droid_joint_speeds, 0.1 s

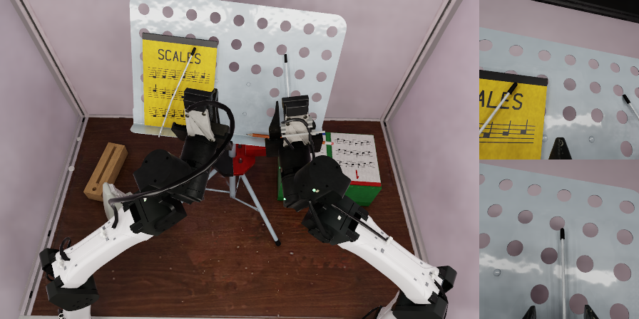R joints 59 96 116 -1 52 -22, 337 -106 571, 98 8 19, 5 -99 13, 37. L joints -63 110 135 2 -46 17, 332 33 605, 92 -23 31, -25 -97 4, 0. Camera -123 -12 1113, 53 0 -85, 1 -100 1

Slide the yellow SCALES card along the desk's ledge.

[0.00, 0.00, 0.01, -0.01, 0.00, 0.00, 0.62, 0.00, -0.01, -0.03, 0.03, -0.01, 0.01, 1.00]
